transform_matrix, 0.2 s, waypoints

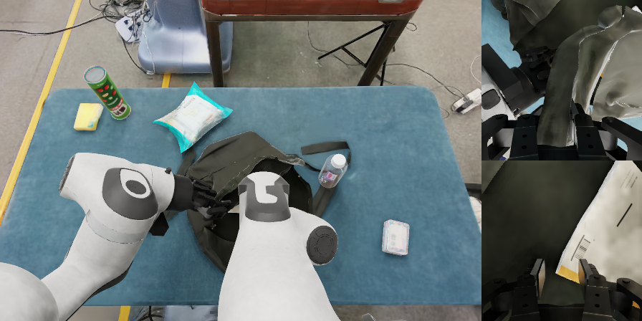R 393 -90 37, 38 20 -91, 79 44 42, 33. L 390 32 206, 3 -72 -69, 80 44 -42, 12. Camera 207 -12 867, 40 0 -92, -3 -100 -1
right matrix: -0.483 0.791 0.376 0.393 0.875 0.442 0.196 -0.090 -0.011 0.424 -0.906 0.037; gripper: 0.033
left matrix: -0.605 0.796 0.029 0.390 0.539 0.436 -0.721 0.032 -0.586 -0.420 -0.693 0.206; gripper: 0.012

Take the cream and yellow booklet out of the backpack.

right matrix: -0.473 0.801 0.367 0.401 0.881 0.429 0.198 -0.089 0.002 0.417 -0.909 0.034
left gripper: 0.000
